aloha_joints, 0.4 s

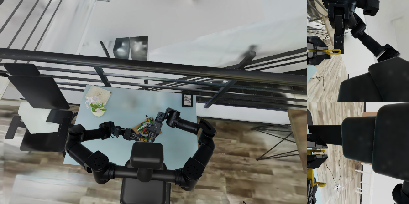R joints -60 -36 87 -103 -45 -18 89, 190 -5 352, -90 32 -29, 29 95 14, 13. L joints -56 60 -114 -100 39 -62 -34, 211 67 325, -28 -95 14, -93 24 -28, 5. Camera 72 -22 1427, 37 1 -93, 8 -100 2
[-0.984, 1.049, -1.983, -1.752, 0.678, -1.087, -0.593, 0.04, -1.048, -0.626, 1.516, -1.797, -0.792, -0.318, 1.552, 0.12]

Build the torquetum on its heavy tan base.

[-0.518, 0.955, -1.768, -1.561, 0.263, -1.222, 0.173, 0.00, -1.127, -0.636, 1.509, -1.734, -0.755, -0.328, 1.564, 0.13]
